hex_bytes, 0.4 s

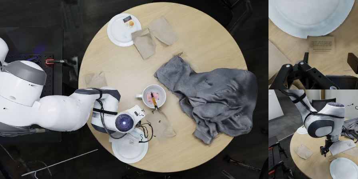R -39 1334 -1, 0 100 3, -98 -1 19, 79. Camera 1381, 0 99 12, 100 0 0

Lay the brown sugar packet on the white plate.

8018058118078038051A4
